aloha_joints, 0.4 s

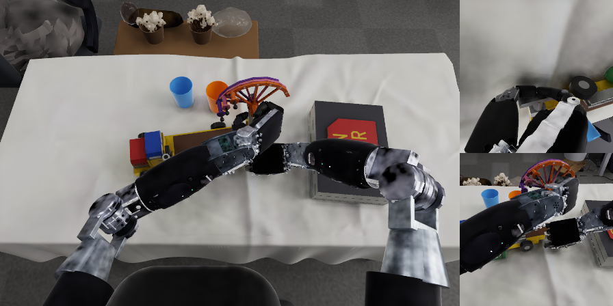R joints -96 -34 125 -71 27 -10 -32, 418 -98 13, 31 33 -89, -16 94 30, 0, tips 27 31 139, 16 53 137, 2 26 75, -14 30 76, -32 34 79. L joints -75 8 -49 -66 -106 -24 -35, 487 -85 167, 86 8 -50, 8 -100 -1, 31, tips -16 23 141, -5 76 137, 6 33 70, 22 35 69, 39 39 69. Camera 112 -23 772, 42 0 -91, -1 -100 0
[-1.304, 0.134, -0.849, -1.157, -1.852, -0.413, -0.609, 0.30, -0.016, 0.023, 0.141, -0.005, 0.076, 0.137, 0.006, 0.033, 0.070, 0.022, 0.035, 0.069, 0.039, 0.039, 0.069, -1.675, -0.600, 2.173, -1.248, 0.467, -0.169, -0.558, 0.00, 0.027, 0.031, 0.139, 0.016, 0.053, 0.137, 0.002, 0.026, 0.075, -0.014, 0.030, 0.076, -0.032, 0.034, 0.079]

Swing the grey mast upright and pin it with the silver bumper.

[-1.286, 0.141, -0.842, -1.260, -1.829, -0.439, -0.698, 0.36, -0.016, 0.023, 0.140, -0.005, 0.076, 0.137, 0.006, 0.033, 0.070, 0.022, 0.035, 0.069, 0.039, 0.039, 0.069, -1.674, -0.600, 2.172, -1.246, 0.467, -0.169, -0.557, 0.00, 0.027, 0.031, 0.139, 0.016, 0.053, 0.137, 0.002, 0.026, 0.075, -0.014, 0.030, 0.076, -0.032, 0.034, 0.079]
